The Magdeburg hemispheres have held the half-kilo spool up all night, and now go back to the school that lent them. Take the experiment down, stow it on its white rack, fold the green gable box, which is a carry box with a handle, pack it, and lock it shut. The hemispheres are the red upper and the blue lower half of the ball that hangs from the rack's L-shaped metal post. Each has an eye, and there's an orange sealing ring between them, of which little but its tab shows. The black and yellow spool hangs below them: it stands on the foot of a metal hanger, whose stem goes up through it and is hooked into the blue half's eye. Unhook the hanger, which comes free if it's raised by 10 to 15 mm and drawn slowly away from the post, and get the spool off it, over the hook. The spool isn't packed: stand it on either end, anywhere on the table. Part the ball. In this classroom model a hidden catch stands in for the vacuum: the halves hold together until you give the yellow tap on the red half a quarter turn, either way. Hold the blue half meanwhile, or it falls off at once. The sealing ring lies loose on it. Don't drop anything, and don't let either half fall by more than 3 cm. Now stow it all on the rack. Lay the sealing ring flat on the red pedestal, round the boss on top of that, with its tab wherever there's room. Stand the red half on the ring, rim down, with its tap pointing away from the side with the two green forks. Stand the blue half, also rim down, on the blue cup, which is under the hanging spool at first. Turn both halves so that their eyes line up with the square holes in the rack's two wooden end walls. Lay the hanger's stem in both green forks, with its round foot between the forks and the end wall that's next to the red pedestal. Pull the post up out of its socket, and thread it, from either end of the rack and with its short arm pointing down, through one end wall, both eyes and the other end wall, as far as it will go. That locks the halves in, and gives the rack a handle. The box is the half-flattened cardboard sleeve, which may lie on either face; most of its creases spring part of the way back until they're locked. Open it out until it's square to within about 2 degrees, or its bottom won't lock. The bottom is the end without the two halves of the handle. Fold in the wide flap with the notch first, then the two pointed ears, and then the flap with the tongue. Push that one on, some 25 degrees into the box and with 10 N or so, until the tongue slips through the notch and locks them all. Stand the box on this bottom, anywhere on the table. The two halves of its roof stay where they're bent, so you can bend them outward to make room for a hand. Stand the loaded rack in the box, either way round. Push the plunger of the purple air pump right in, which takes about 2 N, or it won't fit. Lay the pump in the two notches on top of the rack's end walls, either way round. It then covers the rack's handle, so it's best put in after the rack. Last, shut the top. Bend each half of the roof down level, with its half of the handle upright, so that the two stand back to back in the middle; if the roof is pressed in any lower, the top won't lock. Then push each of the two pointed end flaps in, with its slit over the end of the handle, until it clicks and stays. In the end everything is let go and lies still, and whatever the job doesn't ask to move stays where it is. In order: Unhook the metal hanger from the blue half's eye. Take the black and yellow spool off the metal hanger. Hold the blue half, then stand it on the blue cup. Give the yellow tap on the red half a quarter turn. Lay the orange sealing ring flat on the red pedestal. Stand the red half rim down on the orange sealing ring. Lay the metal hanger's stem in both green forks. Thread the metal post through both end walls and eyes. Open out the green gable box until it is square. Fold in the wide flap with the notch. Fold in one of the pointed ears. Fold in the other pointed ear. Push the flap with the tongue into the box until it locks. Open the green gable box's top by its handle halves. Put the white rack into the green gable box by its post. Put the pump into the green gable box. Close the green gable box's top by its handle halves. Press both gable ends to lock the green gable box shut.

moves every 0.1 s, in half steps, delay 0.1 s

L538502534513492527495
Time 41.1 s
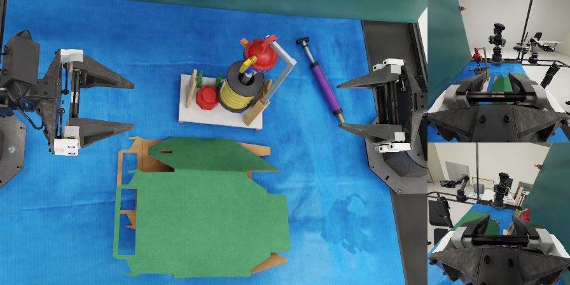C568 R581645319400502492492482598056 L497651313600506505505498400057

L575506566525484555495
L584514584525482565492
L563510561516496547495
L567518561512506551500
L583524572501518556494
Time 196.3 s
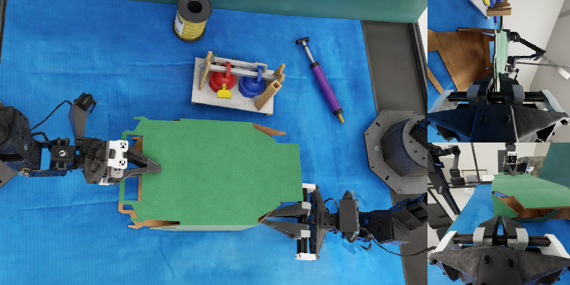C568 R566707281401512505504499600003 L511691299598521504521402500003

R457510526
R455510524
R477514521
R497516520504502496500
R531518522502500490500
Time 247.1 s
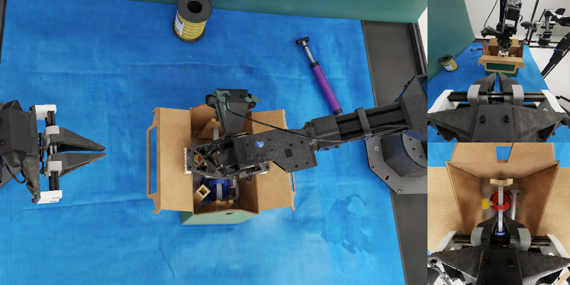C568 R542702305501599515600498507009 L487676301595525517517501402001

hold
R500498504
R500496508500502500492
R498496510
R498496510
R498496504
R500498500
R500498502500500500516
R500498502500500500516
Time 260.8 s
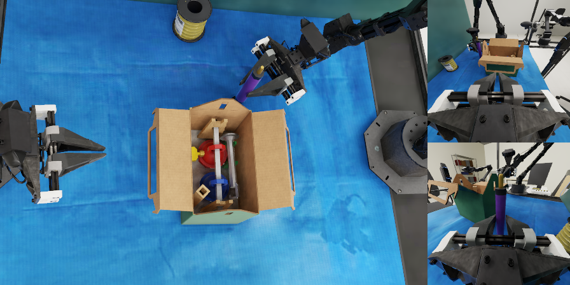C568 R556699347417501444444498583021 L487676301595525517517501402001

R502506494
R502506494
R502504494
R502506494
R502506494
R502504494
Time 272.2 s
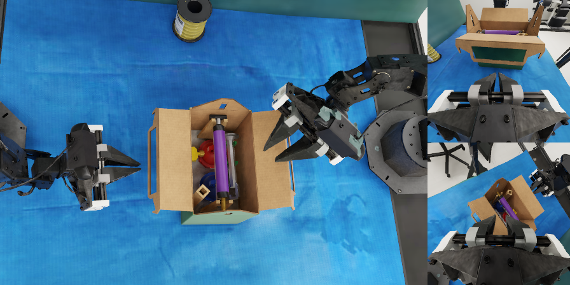C568 R561669304439569460428473564019 L503701302591538516516501401000

R554494509458572538494
R554494507462568530493
R554496511465564526495
R544496506473550521495
R534506508482534507500
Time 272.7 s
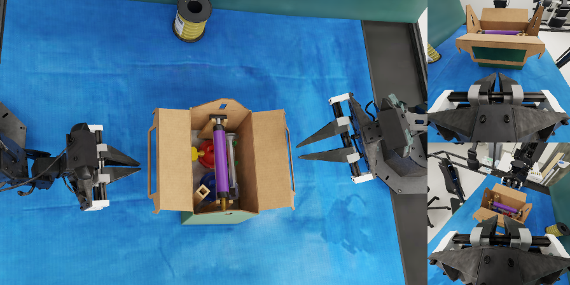C568 R573666304410540481473483595008 L503701302591538516516501401000

R538512510480536499500
R539524512478538497500
R540534504482534497500
R530550505490524496500
R520558505496518498500
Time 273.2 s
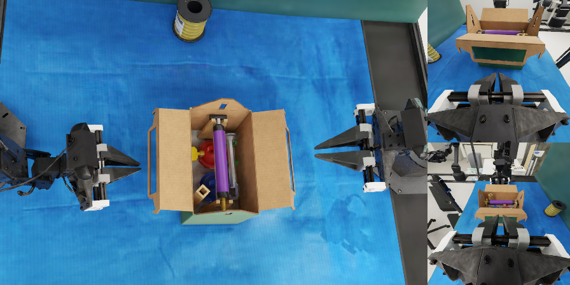C568 R581670306408538498497499600006 L503701302591538516516501401000

R510570504500510498500
R502576500
R498582502508498498500
R498582500510496498500
R498582500510496498500
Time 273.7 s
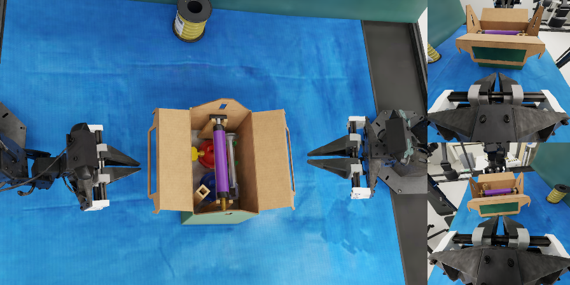C568 R583686307408539502504502600006 L503701302591538516516501401000

R498580500508496500500
R496550496506496502500
R494520494506496502500
R496504494
R498504496
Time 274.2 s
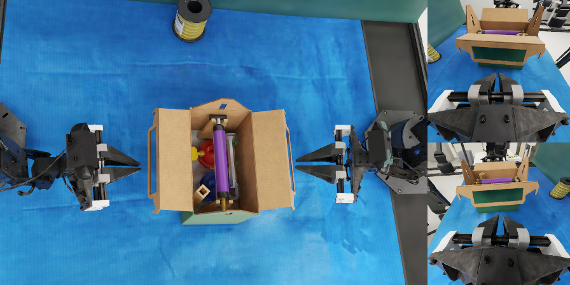C568 R582695307408539503504500600006 L503701302591538516516501401000

R498504496
R498504496
R498504498
R498504496
hold
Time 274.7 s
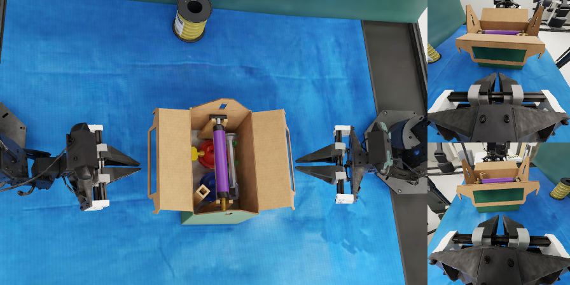C568 R582695307408539503503499600006 L503701302591538516516501401000

hold
hold
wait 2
R482498499 L518500501500498498500
R466496496498500502500 L536496500
R474498501 L544498502
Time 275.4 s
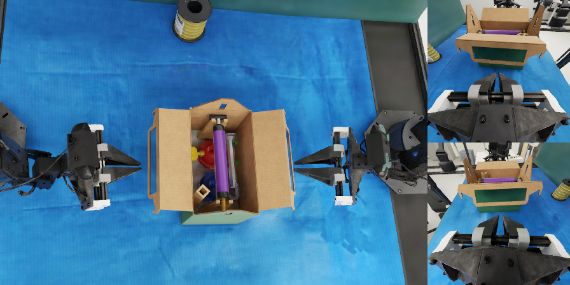C568 R580695305408538502501499600006 L504701302591538516517501402000

R490502506500502498500 L544498500
R498500502 L532486498
R496498502 L522474497
R478492501498502502494 L510458493
R462490500498502504494 L500450492498502498500
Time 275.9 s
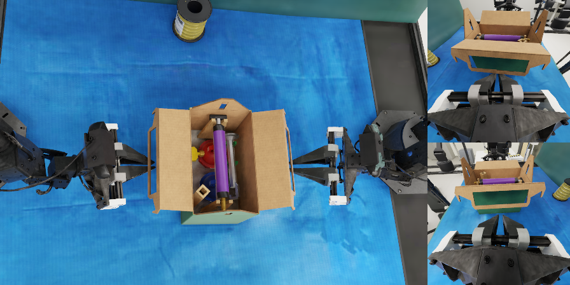C568 R578695305408539502501499600000 L509699303591539517517502402000

R462476502498502500500 L504440492
R468460504498502494500 L510436494496500500500
R476446503498502490500 L516432495496500508500
R480436503497504488500 L520432495493500514500
R478436503495504488500 L526434495491500514500
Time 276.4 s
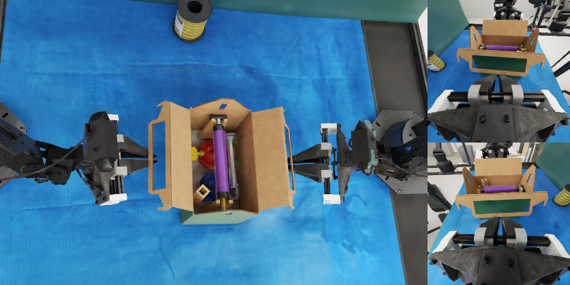C568 R572688305410544502501497600000 L510687303588544517517503401000

R474436501491504488500 L532434496492500510500
R468442502492504492500 L540440496492500506500
R460444502492504496500 L546444496494498502500
R454452500492502500500 L550450498
R450456500494502502500 L554456497
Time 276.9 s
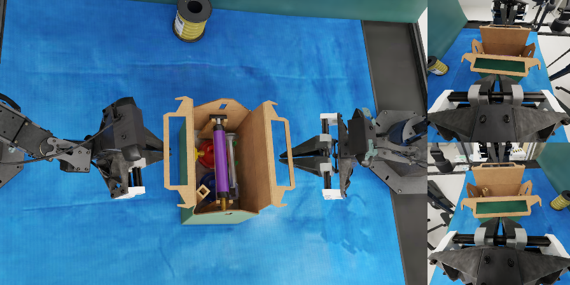C568 R566678305413550502501499600000 L516677304585550516517502402000

R444472501 L562472499
R438482501 L566484497
R438494501 L566494499
R440498499 L564498499
R460494500 L546498498
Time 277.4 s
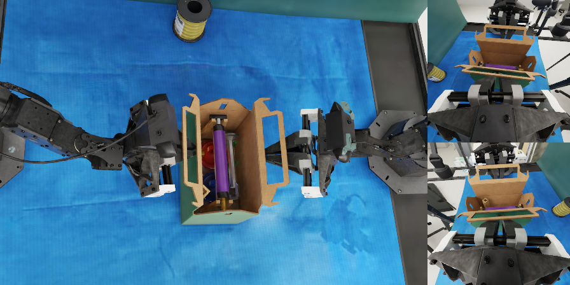C568 R554677304414551502502500600000 L528676304584551517518501402000

R472502503 L534504496
R478512503500500506500 L528510497500502494500
R480514505502500506500 L526512497502504494500
R486506505 L520504499504504494500
R492506506 L514504497504504496500
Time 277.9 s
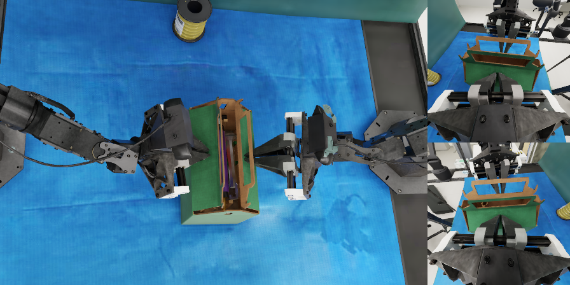C568 R550680304413549502502500600000 L532680305586549516518501402000

R494508506 L510508496
R494510508500500504500 L508512498
R496510508 L506510498
R496506506 L508508498
R494502506 L510504496502500498500
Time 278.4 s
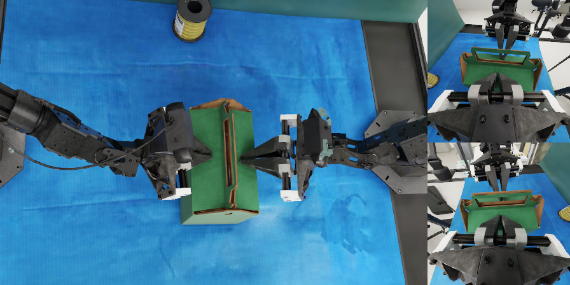C568 R549682303412547502501499600000 L534681304586548516517502401000

R492500506500502502500 L512502497
R490496506 L512498497500500496500
R494494504 L510496493
R494492504 L508492492
R494490504 L508492492
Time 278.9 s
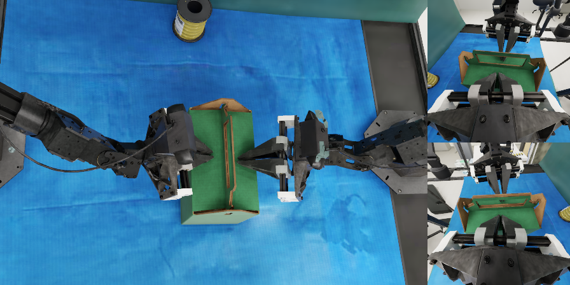C568 R548683304412547502502499600000 L534683305586547517518502402000

R496490504 L508492492
R494490506 L508492492
R496490504 L506492494
R496492504 L506492494
R498494502 L504494494
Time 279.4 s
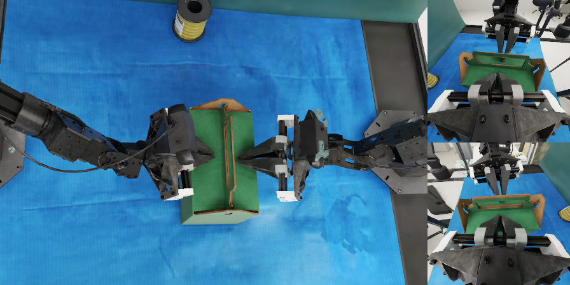C568 R548683304412547502502499600000 L535682305587547517518502402000

R498496502 L502496496
R500496500 L500498496
hold
hold
hold
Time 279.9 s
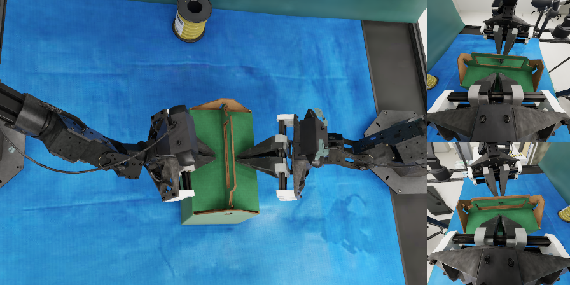C568 R548682304412547502502499600000 L535682304587547516517502402000

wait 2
R502508500 L498506502
R506514502 L494512502500500502500
R506516502502498498500 L494516504
R508522502 L492520504
R508526504 L492522504
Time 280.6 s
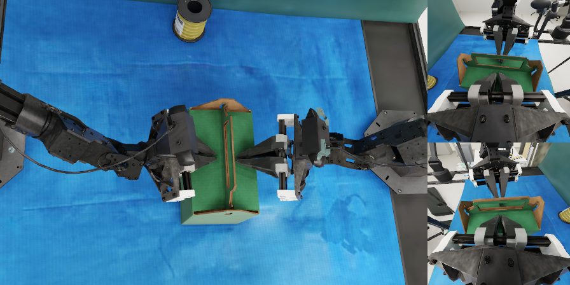C568 R547682304411545501501500600000 L535682304587546516517501401000

R508528504 L494522504
R508528504 L494520504
R504518504 L496514504
R502512504500502498500 L498506502500500502500
R502510502 L498506504
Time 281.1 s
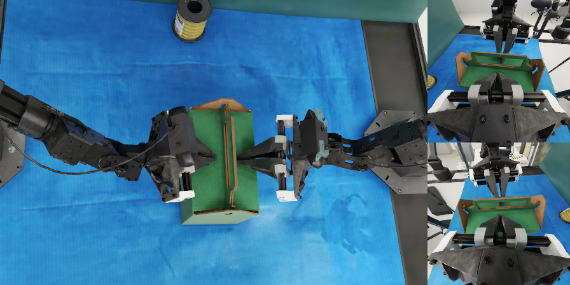C568 R547683304411546501501500600000 L536683304587546516517501402000

R502510502 L498506504
R502510502 L498506504
R502510502 L498508502
R502510502 L498506502
R502512502 L498506502
R502512500 L498506502
R502510502 L498506502
R502506502 L498504502
R504504500 L498504502
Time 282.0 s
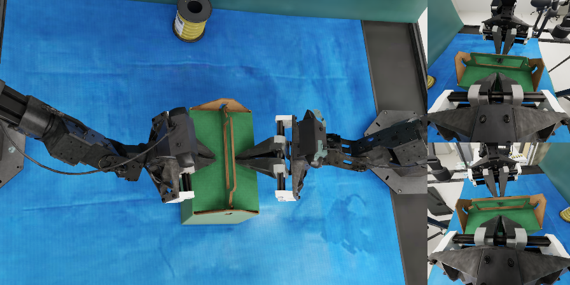C568 R547684304411546502502500600000 L536683304587546515517501401000

R504504502 L498502502
R502504500 L498504502
L498504502
hold
hold
hold
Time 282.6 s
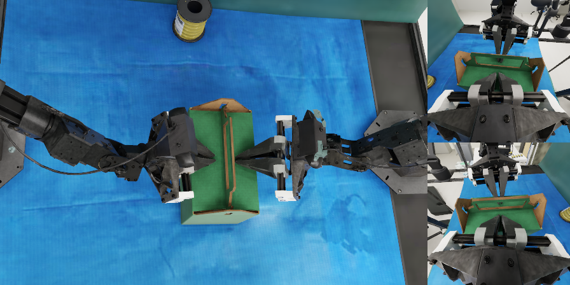C568 R548684304411546502502500600000 L535684304587547515517501401000

hold
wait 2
L500502502
R500502500 L500504502
L502502502
hold
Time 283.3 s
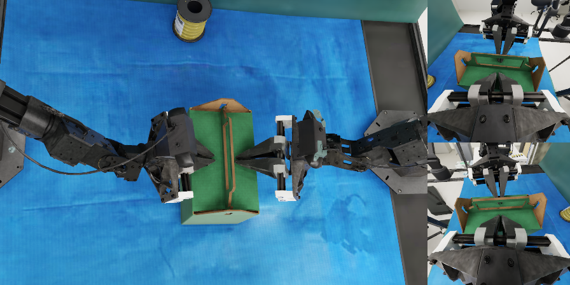C568 R548684304411546502502500600000 L535684304587547515517501401000

hold
hold
hold
R502476494 L498474508500500498500
R505452488500500504500 L495448514
R507434482496500506500 L493432524500504498500
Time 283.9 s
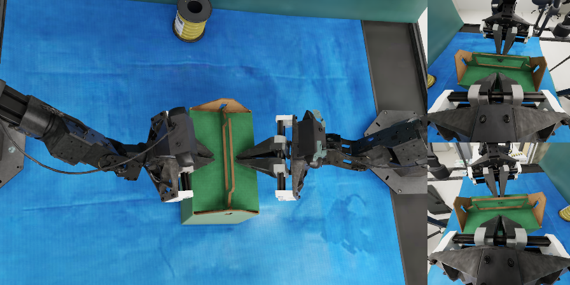C568 R549683305412548503503498600000 L534683305586548516517502401000

R505426472494500508500 L491428526500510500500
R511440432494516510500 L487442553502532510500
R515454401491532512500 L486458575503552520500
R526470373494546506500 L479470597505568516500
R532484373494556498500 L477472595498574506500
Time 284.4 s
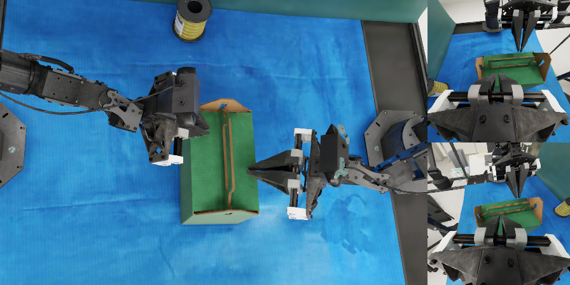C568 R552674291411543517520502598000 L530677320580559495488508401000

R527494395494560490500 L486474583487574489500
R518500411495556484500 L494480574483572481500
R485506445497536488500 L526486549485548483500
R456506468498518494500 L553492525489528489500
R465502482 L544492500494514494500
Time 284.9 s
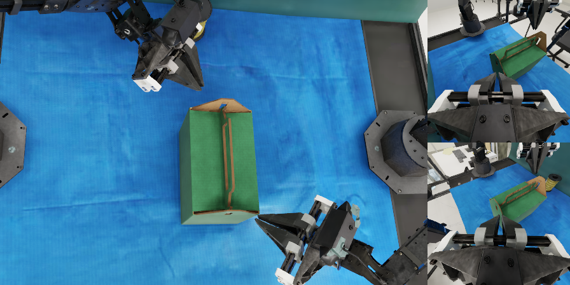C568 R552677274427551545552499586000 L530677337573554458449501414000

R482494495 L522490491496508494500
R494488494 L511484487498506494500
R496486492 L511482489500504494500
R496486492 L511480489500504494500
R496484492 L511480489500504494500
R496484492 L511480489500504494500
R496486492 L511480489500504494500
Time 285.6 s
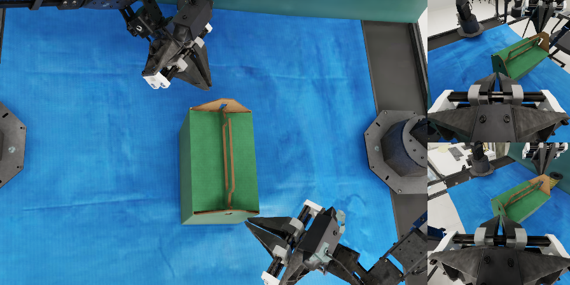C568 R550678275428551546553499584000 L532678337572553456448500415000

R498490494 L508482490500504494500
R498492496 L504486494
R498492498 L502490498
R500494498 L500494498
R500496500 L500496500
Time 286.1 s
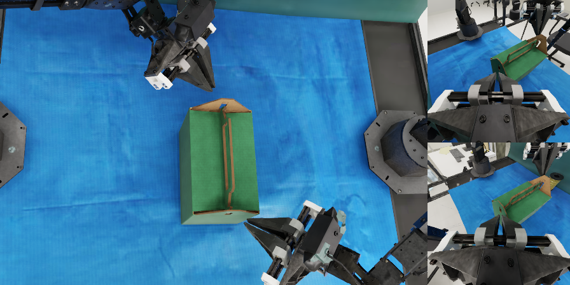C568 R550677274427551546553500585000 L533676336572552454446501416000

R500496498 L500496500
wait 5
R486504509 L515504489
R471508519 L529506479500500498500
R474514533502502498500 L526514467498502500500
R482520543504504496500 L512528467496500506500
R492522540504504496500 L503524472496500506500
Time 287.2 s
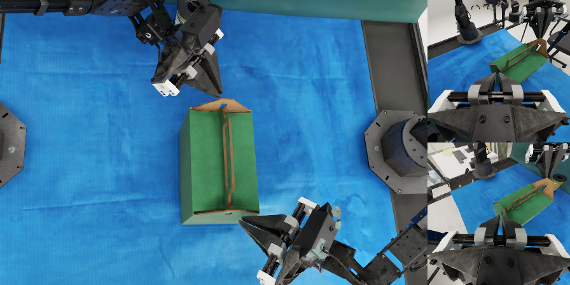C568 R546676277426551545552501585000 L537676331573551454446503416000

R498518536 L497522474496500506500
R500514534 L495520476
R500512534 L495518478
R500512534 L497514478
R500512532 L497514478
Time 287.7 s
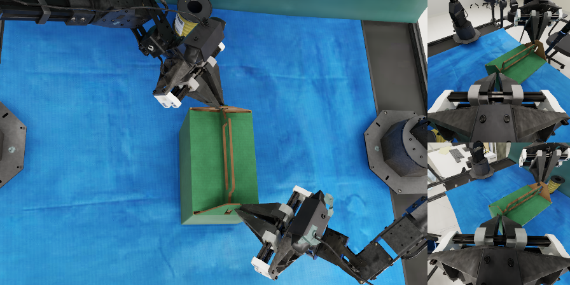C568 R546678281426551545552499586000 L538678327572551454446501416000

R499508522 L499510486500498502500
R497506514500502500500 L500506496
R499504512 L498504500
R499506512 L496504500
R501508514 L496504500
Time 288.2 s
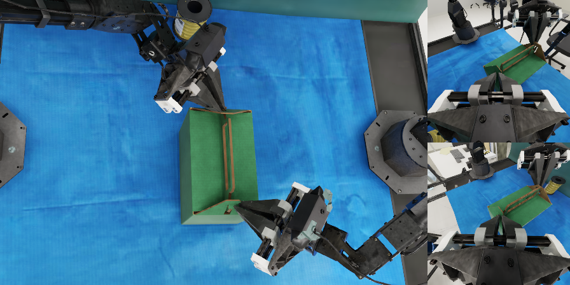C568 R546678282426550544551500586000 L538678326573551454446501416000

R501506514 L498504500500500500500
R500502502 L500500510
R500498492498502500500 L499496520
R509490482 L485496525
R519486477 L469498528498498504500
R537486474500502498500 L458490532
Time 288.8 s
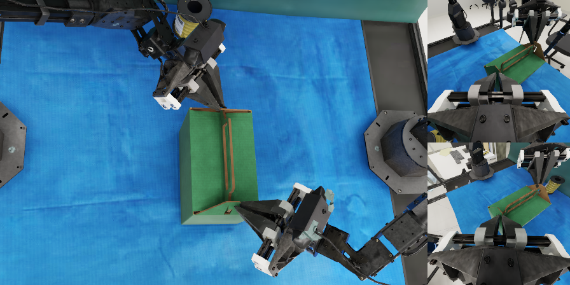C568 R547677280426551545552500585000 L536677328573551454445502416000

R545486474502500498500 L454486530
R539490482 L463490524
R531490485 L469492520
R525492489 L473494517
R521492487 L475496517
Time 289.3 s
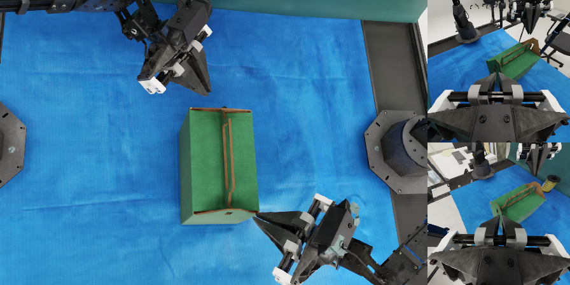C568 R554672276426550545552500585000 L529673332572551454445502416000

R517492489498500500500 L479500515
R513490487 L483500513
R513490487 L483502513
R511492489 L485502511
R506498494 L490502507
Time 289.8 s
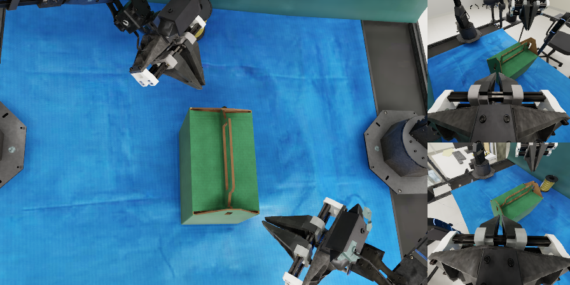C568 R556671274426551545552500585000 L527671334572551454445502417000

R504506502502502498500 L496502508500498502500
R502506502 L498504506
R502506502 L498504506
R502508500 L500504506
R502508500 L500504506
